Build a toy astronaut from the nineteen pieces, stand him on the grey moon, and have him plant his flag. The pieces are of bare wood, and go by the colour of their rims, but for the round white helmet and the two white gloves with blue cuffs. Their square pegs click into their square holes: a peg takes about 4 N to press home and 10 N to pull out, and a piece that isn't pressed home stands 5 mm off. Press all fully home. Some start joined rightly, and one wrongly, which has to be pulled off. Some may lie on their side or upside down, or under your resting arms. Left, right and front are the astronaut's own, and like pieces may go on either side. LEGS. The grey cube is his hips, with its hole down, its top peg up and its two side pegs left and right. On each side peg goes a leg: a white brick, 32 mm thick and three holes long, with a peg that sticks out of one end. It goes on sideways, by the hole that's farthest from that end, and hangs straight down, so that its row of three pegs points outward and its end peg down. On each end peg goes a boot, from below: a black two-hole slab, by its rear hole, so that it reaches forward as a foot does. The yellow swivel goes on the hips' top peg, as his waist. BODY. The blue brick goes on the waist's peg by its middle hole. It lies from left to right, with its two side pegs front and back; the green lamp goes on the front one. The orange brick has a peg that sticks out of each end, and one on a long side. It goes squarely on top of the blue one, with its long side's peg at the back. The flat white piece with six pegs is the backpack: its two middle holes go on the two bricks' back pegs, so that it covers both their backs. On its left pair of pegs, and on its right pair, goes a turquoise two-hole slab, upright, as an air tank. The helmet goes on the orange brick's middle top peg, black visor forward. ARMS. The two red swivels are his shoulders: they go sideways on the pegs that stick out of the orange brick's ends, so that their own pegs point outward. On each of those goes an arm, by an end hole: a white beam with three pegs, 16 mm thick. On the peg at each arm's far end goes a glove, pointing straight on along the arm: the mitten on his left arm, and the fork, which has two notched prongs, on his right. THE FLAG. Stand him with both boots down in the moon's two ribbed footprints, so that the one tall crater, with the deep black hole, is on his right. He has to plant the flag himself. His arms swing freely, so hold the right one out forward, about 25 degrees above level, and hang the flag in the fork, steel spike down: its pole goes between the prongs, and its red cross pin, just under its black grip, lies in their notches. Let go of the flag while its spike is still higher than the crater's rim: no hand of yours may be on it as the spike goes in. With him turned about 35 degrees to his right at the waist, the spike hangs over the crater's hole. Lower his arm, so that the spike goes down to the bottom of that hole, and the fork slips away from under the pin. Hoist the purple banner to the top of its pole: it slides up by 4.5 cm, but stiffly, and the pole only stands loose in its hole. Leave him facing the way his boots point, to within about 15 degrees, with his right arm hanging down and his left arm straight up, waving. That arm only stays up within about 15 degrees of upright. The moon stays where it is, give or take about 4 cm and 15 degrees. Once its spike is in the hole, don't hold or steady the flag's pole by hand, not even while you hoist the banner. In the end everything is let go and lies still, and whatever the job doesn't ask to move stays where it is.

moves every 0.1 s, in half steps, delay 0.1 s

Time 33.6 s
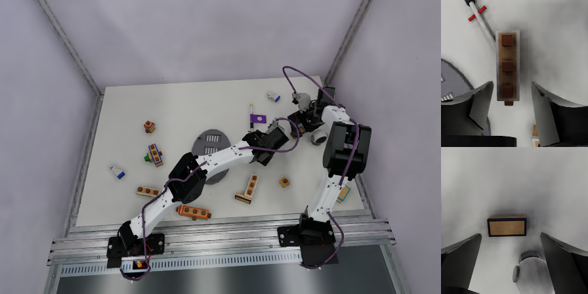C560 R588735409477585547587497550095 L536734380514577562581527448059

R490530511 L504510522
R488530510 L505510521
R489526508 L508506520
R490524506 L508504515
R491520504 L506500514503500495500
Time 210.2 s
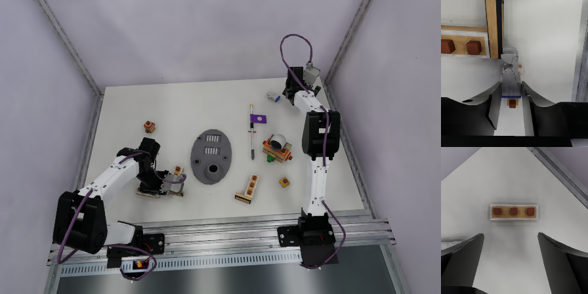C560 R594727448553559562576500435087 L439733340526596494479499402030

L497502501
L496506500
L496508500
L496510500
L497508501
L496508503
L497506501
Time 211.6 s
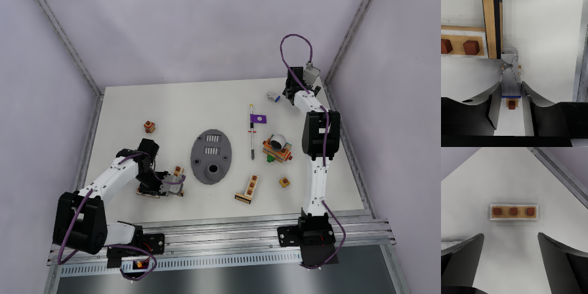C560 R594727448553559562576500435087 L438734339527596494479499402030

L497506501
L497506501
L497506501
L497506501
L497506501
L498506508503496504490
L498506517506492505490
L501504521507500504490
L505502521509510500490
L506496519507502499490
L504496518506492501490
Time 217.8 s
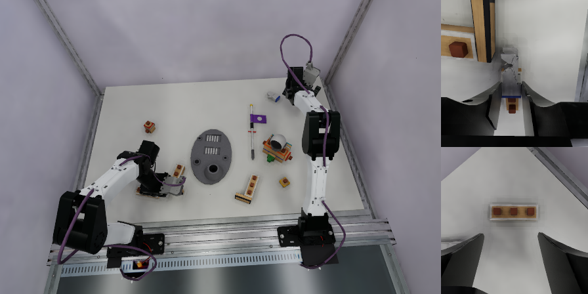C560 R594727448553559562576500435087 L438736339526596495480500402030

L499502497
L499502497
R500500500500500500508 L497502492496502500521
R500500500500500500508 L495500484495504502521
R500500500500500500507 L491484486495502502520
L487466495
L486454502
L487448511
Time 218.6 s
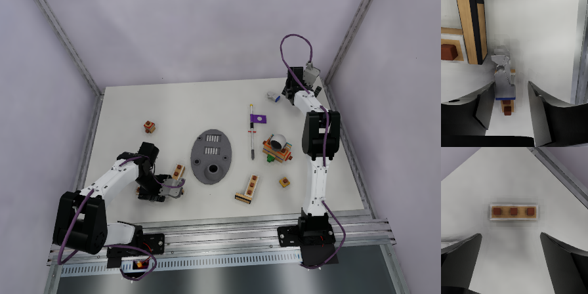C560 R594727448553559562576500435094 L437737337526596491478497402049

L491448518506500501500
L492454516506500501500
L492458516506500501500
L494458517506498501500
L494458520508498502500
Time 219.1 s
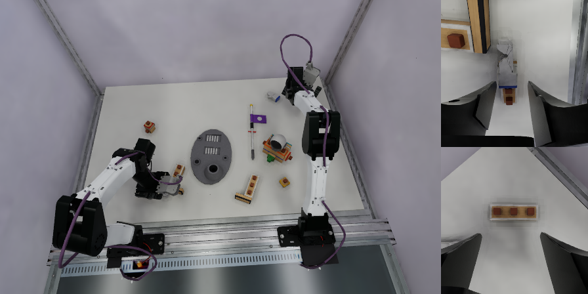C560 R594727448553559562576500435094 L436732338526596492478498402049

L495460518508498502500
L494464515508498502500
L495470513506498501500
L495472513506498501500
L494474515506498501500
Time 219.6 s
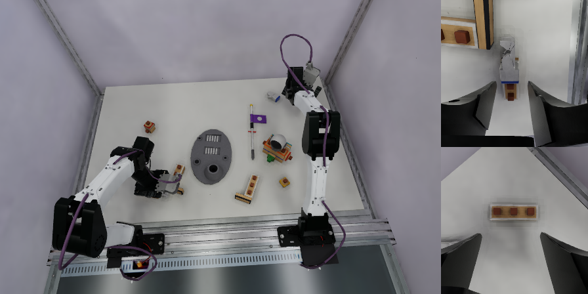C560 R594727448553559562576500435094 L436730338527596493478499402049

L494474515506498501500
L495478513506498501500
L497486505
L498496499
hold
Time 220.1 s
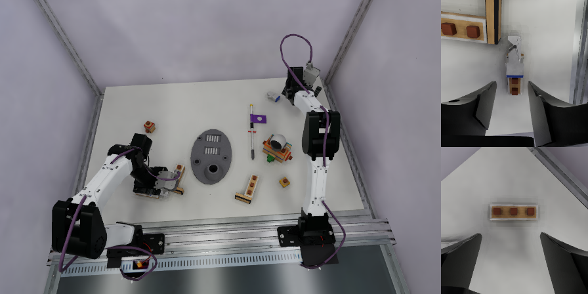C560 R594727448553559562576500435094 L436727340527596496479502402049

hold
hold
hold
hold
hold
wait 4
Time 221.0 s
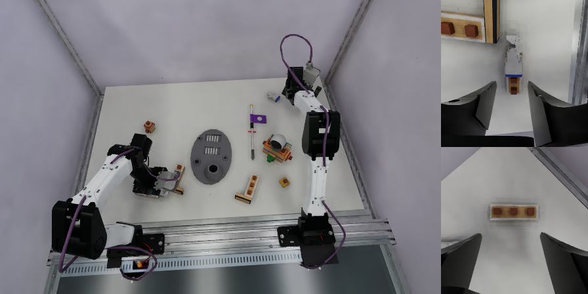C560 R594727448553559562576500435094 L435726340527596496479501402049

hold
R508508506501502498500
R519516512501504494500
R527526523501504494500
R534522529501504494500
R536504530505504494500
R534488529507504495500
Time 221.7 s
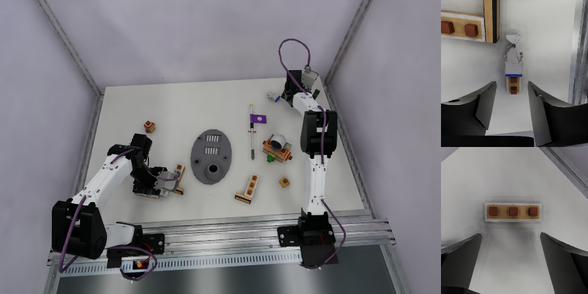C560 R596735450553560559576497435094 L435726340526596496480501402049

R528480528509504496500
R522478532511502497500
R520486526508502497500
R522492523506502497500
R520490522505502498500
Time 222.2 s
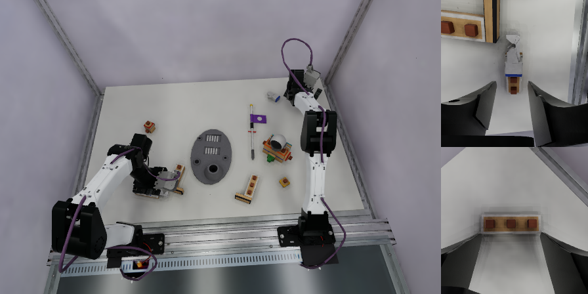C560 R599736453555559559575497434094 L435726340526596496480501402049

R521488520505502498500
R520492517
R515492515
R512492511
R509490509
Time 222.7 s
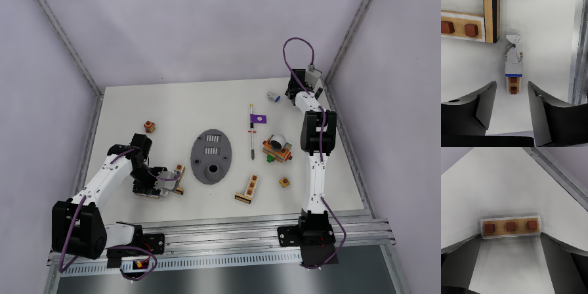C560 R601737455555558560574498433094 L435726340526596496480501402049

R508492506
R508490506
R508490506
R507492504
R506494501
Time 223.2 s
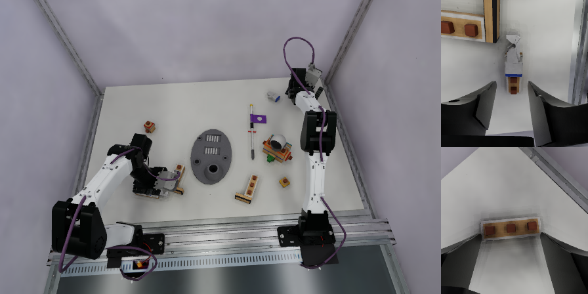C560 R602736456556557560574498433094 L435726340526596496480501402049

R502496501
hold
hold
hold
hold
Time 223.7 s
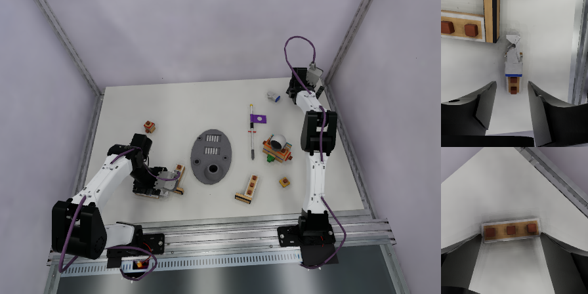C560 R603735457556557560574498433094 L435726340526596496480501402049

R498500499500500500460
R498500499500500500460
R498500499500500500460
R498500499500500500460
R498500499500500500460
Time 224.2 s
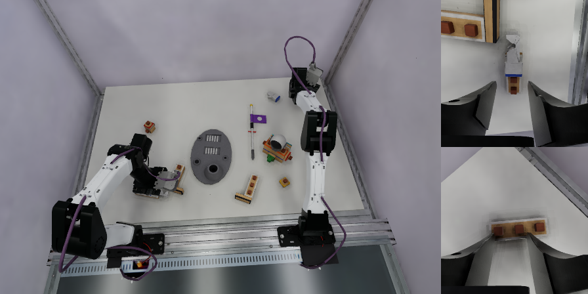C560 R602735457556557560574498433048 L435727340526596496480501402049

R498500499500500500460
R499500497500500500468
R499500497500500500489
R499500497500500500489
R499500497500500500489
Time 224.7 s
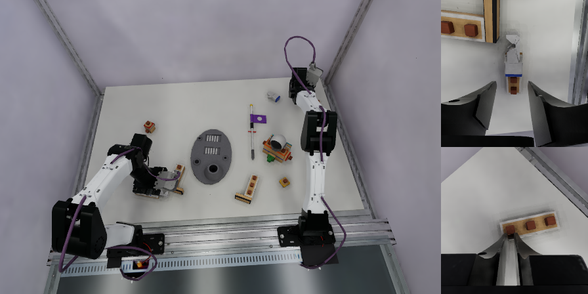C560 R602735457556557560574498433013 L435727340526596496480501402049

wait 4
R499500497500500500514
R499502497500500500514
R499502497500500500513
hold
hold
hold
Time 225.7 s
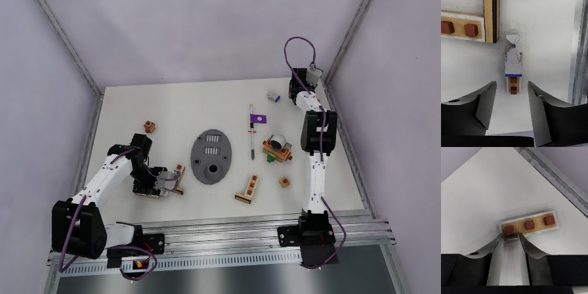C560 R603736456556556561574498433025 L435727340526596496480501402049

hold
R499500502497490501500
R501502503495482502500
R503504508492476503500
R505506512492472503500
R505508512493474501500
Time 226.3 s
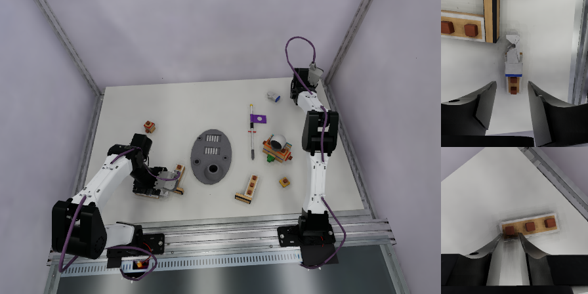C560 R603736457552558563578498438025 L435727340526596496480501402049

R505508512495476502500
R507510513495476502500
R506510510495482502500
R505508507496488500500
R506508505497494501500
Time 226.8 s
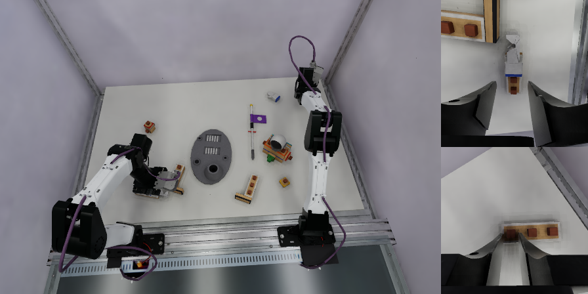C560 R603736458543560568585498448025 L435727340526596496480501402049

R506508505
R506508505
R507508504
R507508504
R504508505
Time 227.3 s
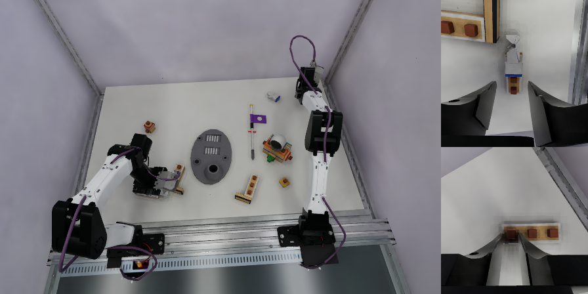C560 R603736458541561568587498450025 L435727340526596496480501402049

R504508505
R505508503
R504508502
R503508499
R503508499
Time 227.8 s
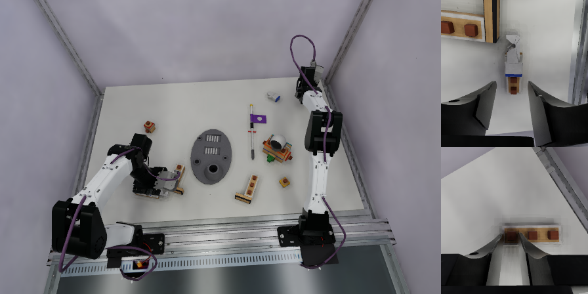C560 R603736459540561568587498450025 L435727340526596496480501402049

R503506499
R503506499
R503506499
R503506499
R503506499
R503506499
R502506496
R502506496
R502506496
R502512496
R504518497
R504518497
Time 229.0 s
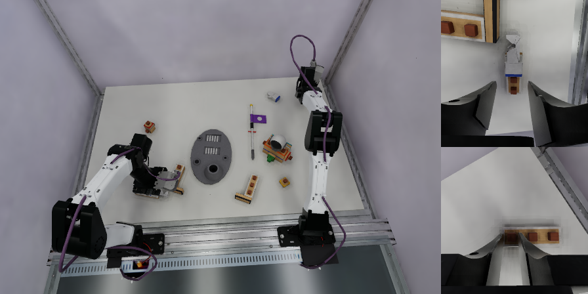C560 R604736460541560569587498450025 L435727340526596496480501402049

R502518496
R501518494
R499518493
R499518493
R499518493
R499518493
R499518493
R499516493
R499516493
R499518493
R499518493
R499518493
R499518493
R499518493
R499518493
R499518493496500500475
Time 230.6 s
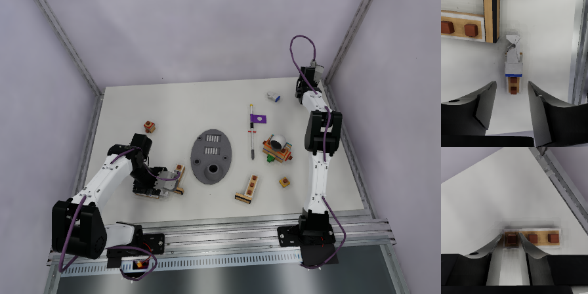C560 R604736460542559569586498450025 L435727340526596496480501402049

R499518493496500500475
R501518489494500499484
R498518490493500501488
R499518488493500501488
R498518490493500501488
R498518490493500501490
R498518490493500501490
R501518489493500501490
R501518489493500501490
R498518490493500501490
R498516490493500501490
R498518490493500501490
R498516490493500501490
R498518490493500501490
R500518491493500501490
R498518490493500501490
R500516491493500501490
R498518490493500501490
R501486489496500500490
R501456489496502500490
R494430481502506501490
R488406471507510499490
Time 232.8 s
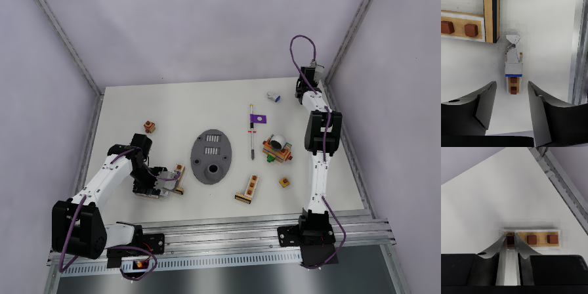C560 R604736460542559569586498449013 L435727340526596496480501402049

R476406447509512500490
R463406423510512498490
R458406415513512500490
R457404448518508500490
R452406457522506500490
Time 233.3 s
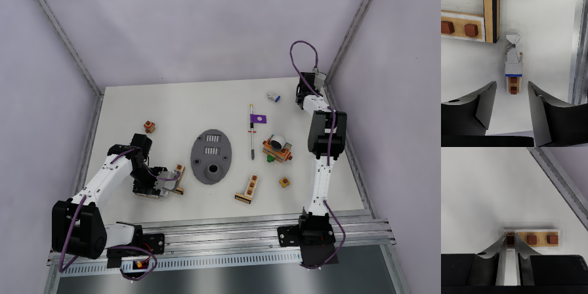C560 R603736446547563562582495443013 L435727340526596496480501402049

R455408456527506500490
R452410437527506500490
R457410457526504502490
R459414461526502502490
R463418463529502501490
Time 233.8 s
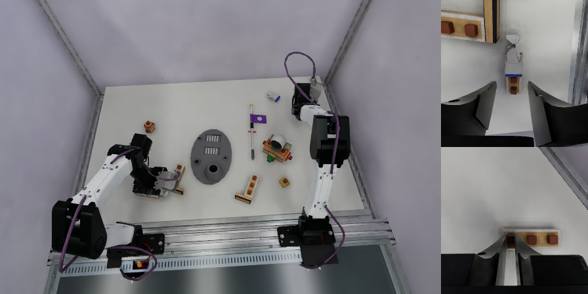C560 R598736432550562560580494440013 L435727340526596496480501402049

R462422451526500502490
R463424463524500501490
R470438489522500500490
R475450509522500500490
R478460516520498501490
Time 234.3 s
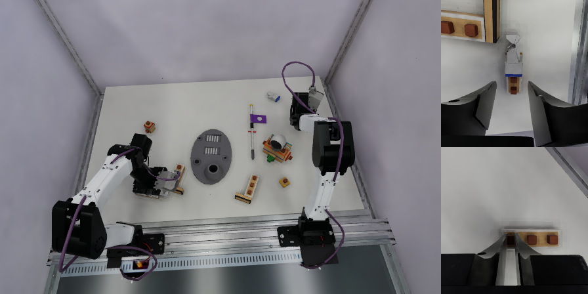C560 R596736421551561560579495438013 L435727340526596496480501402049

R479468514519496503490
R479470514516496504490
R479476514515496506490
R479482514513496505490
R477486513513496505490
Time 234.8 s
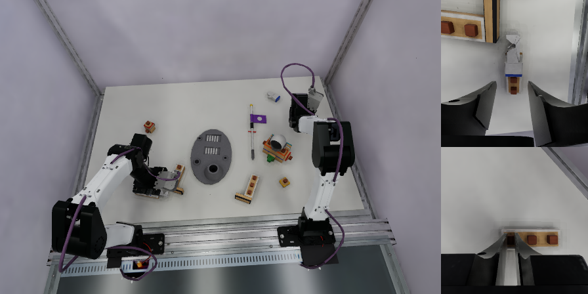C560 R596736421553559562578495438013 L435727340526596496480501402049

R477492513511496506490
R477498510509496505490
R477498510508494506490
R477498510508494506490
R478498509506494505490
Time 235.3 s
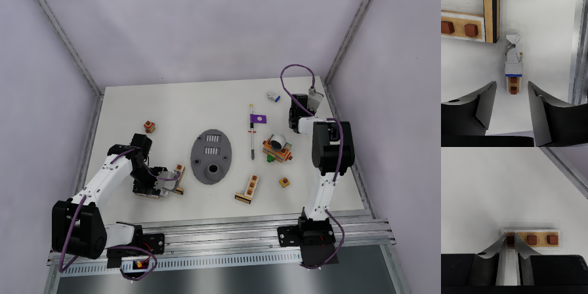C560 R596736422553557563578497437013 L435727340526596496480501402049

R478498509506494505490
R476498508506494505490
R476498508505494507490
R476498508503494506490
R476498508503494506490
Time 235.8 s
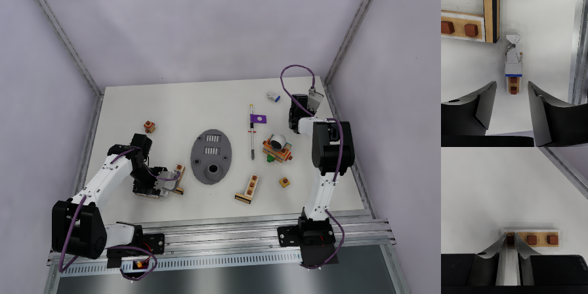C560 R596736422553556563578497437013 L435727340526596496480501402049

R476498508503494506490
R476498508503494506490
R476498508503494506490
R476498508503494506490
R476498508503494506490
R488500501501498503514 L499492529500484500500
R502506492498502499514 L498484555503468499500
R489494478498502499513 L499474585505456496500
R466482466496496503500 L496466604510446494500
R461482466495494504500 L496470581509458496500
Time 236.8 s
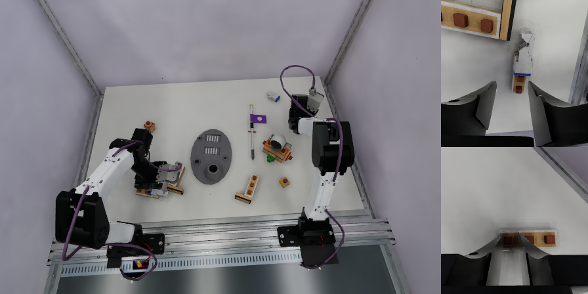C560 R597736422556555562576496435026 L435726346527596497491500400049

R455474461491488504500 L496474577509458496500
R441466461487482504500 L495476579508456493500
R445464467489482503500 L494478569507462495500
R446460488488474505500 L490476580508458493500
R451454513489468508500 L492476586509456491500
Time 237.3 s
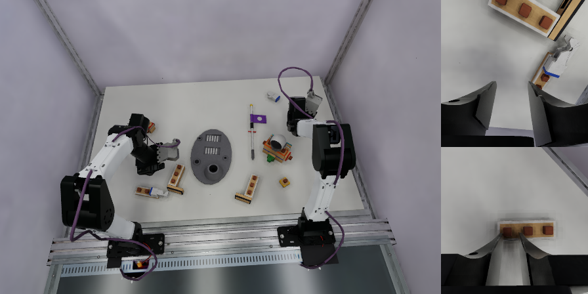C560 R594736417555558560577493437026 L434723360528596507514503401049

R456452520494470508500 L491478574508464493500
R456448533493464510500 L489478582509460491500
R456442549499462511500 L488478584509458491500
R464434556507468508500 L491480574509464491500
R464428565512466508500 L486480583510460489500
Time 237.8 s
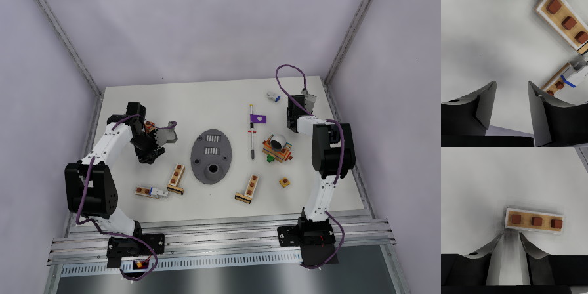C560 R589738416543568559586488451026 L432721372528595515536504407049

R468428567512462508500 L483482586510458489500
R471428564513468509500 L486480576510464489500
R470430568513464509500 L483482586513462489500
R465434568511460510500 L482482587511458488500
R466436561513464509500 L485482578511466488500
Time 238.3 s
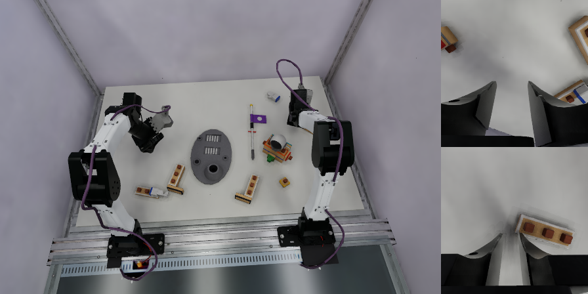C560 R587737421531573561593489465026 L429721384527594522554504416049

R464440565513460509500 L479484588514462487500
R462444564512454511500 L475486588512458486500
R465442563513460509500 L480482578513466489500
R466440566515456510500 L475484588514462487500
R464430569520450510500 L471486586515460485500
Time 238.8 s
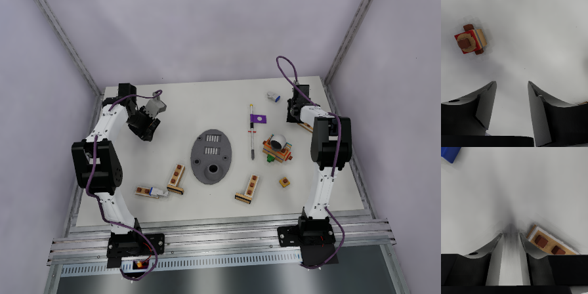C560 R584740427515577561598493484026 L425721397527592530571503430049

R465424568522458509500 L476484577514466487500
R465428568522454509500 L468488585515466488500
R463430567521450511500 L465490585513466489500
R465428563522456509500 L472486576514474489500
R466430561523452512500 L479484554513482493500
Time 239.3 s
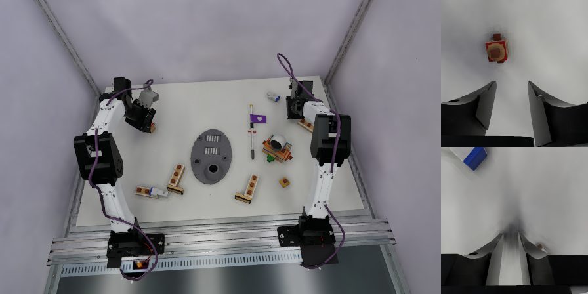C560 R583740433498578563600498506026 L421723408525589538583500445049

R463434558523448512500 L490482528510490494500
R461434563527442514500 L497478523511494497500
R461438563528438515500 L497478523511496497500
R459438553530438516500 L494478524510496498500
R458440550530438516500 L495478522510496498500
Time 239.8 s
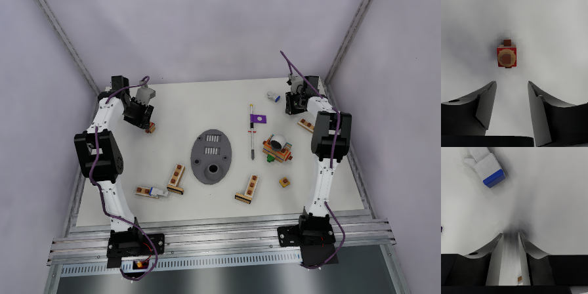C560 R581740441478574564595503530026 L419723411525588540586499449049

R457440543533438515500 L495484518509498500500
R457440541533440515500 L496496507
R457440534535440516500
R459440531535442516500
R463440524528454515500 L500504496
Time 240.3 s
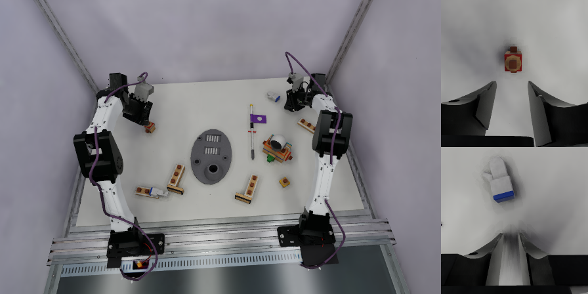C560 R580740447457565562584504554026 L419720414525586544587501450049

R468440519526464511500 L500504496
R472442519524470510500 L500504496
R477442522526472511500 L500504496
R476442521522476509500 L500504496
R478442516519482507500 L500502496
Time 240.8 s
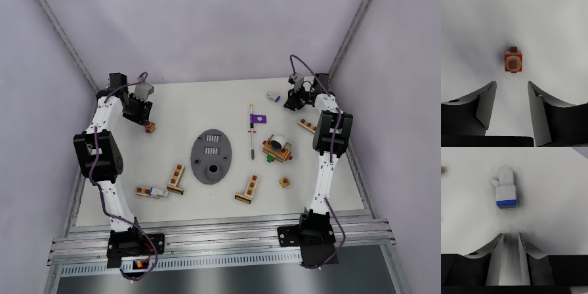C560 R579740450442556559573503569026 L419720414525586544587501450049

R477442510515486506500 L500504496
R477442510513488505500 L500502496
R477442510513490505500 L500502496
R477442510513490505500
R480444512513490505500
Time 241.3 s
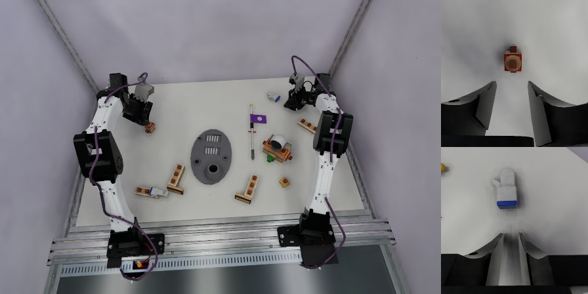C560 R579739450440555558571502571026 L419721414525586544587501450049

R486444513514492503500
R493448514514494503500
R495464509511498501500
R496472507507500499500
R501474507508500497500
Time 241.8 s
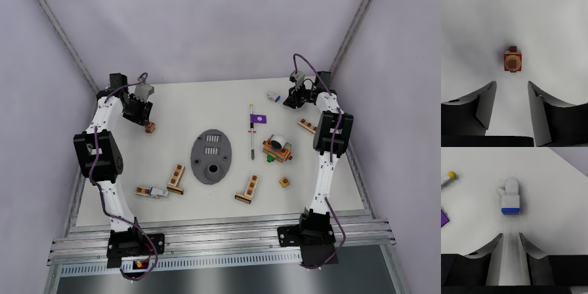C560 R578736451436551557568503573026 L419721414525586544587501450049

R501476507506500497500
R501476507506500497500
R499478506505500498500
R499480506
R500486504
R499494502
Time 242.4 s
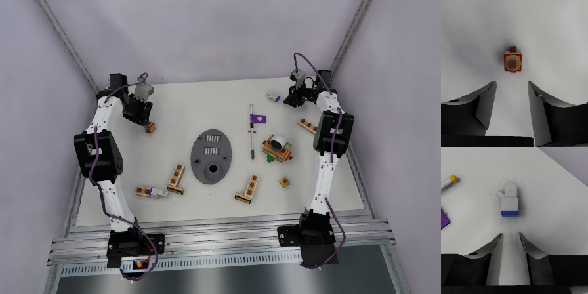C560 R578733452436550558568500574026 L419721414525586544587501450049

hold
R500504500
R500504500
R500504500
R500504500
R500506500
R498506499
R498508499
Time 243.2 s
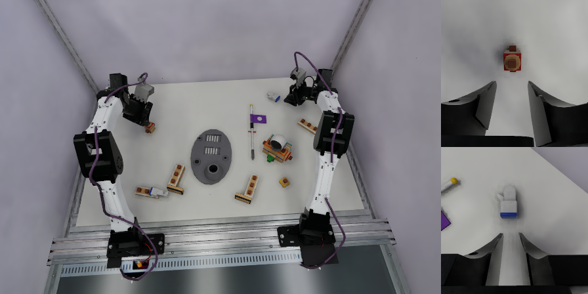C560 R578732452436550559568499574026 L419721414525587544587501450049

R499508497
R499508497
R501508498
R501508498
R488516505498506499533
R476524512498510499533
R477524513498510499523
R484524505496508500500
R488530510496508500500
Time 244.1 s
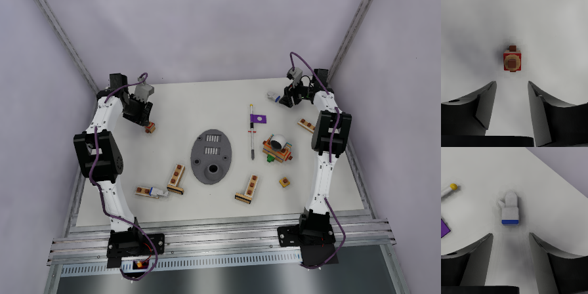C560 R574732454437549560568498573059 L419721414525587544587501450049

R490538515493510501500
R489542517493508501500
R483546520493506501500
R483552520495504502500
R489556517493506501500
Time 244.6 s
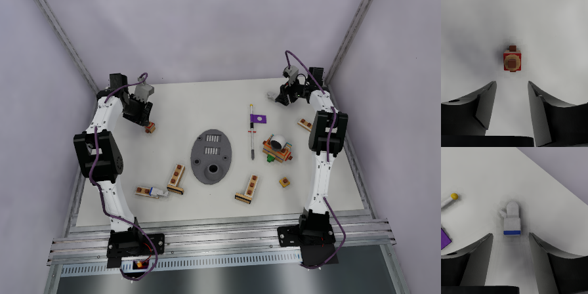C560 R570732457438549561569497572059 L419721414525587544587501450049

R493556514493506501500
R494552515494506499500
R496546516496506500500
R494546515496504500500
R495546513496504500500
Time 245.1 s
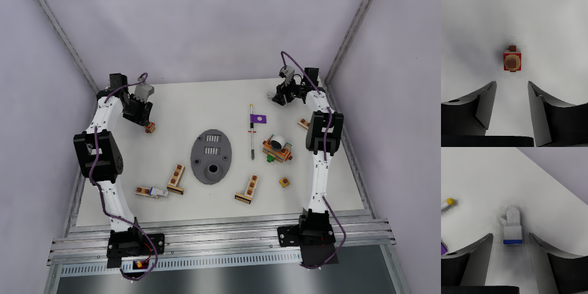C560 R568734459438549561569498572059 L419721414525587544587501450049

R499546511496504500500
R502546505493504501500
R504542502493506501500
R505540503493506501500
R504542500493506501500
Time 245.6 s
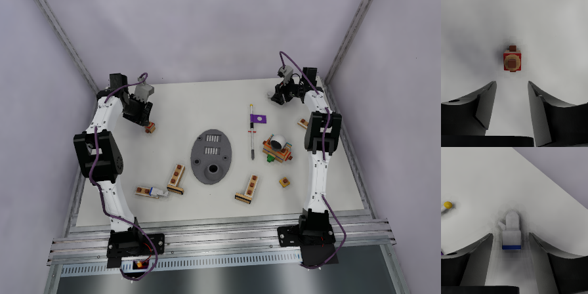C560 R567735460438549561569497572059 L419721414525587544587501450049

R504542500493504501500
R504540500494504499500
R504534497496502500500
R503516499
R501506498
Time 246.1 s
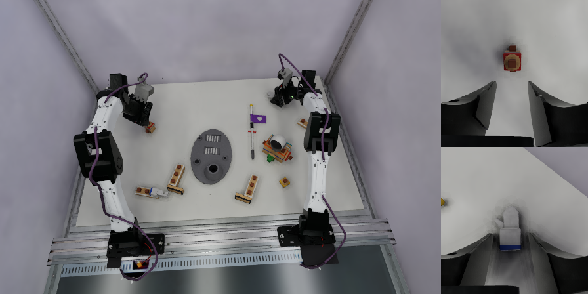C560 R567739461439550561570499571059 L419721414525587544587501450049

R499506497
R500506496
R500506496
R500506496
R500506496
R500506496
R500504496
R500504496
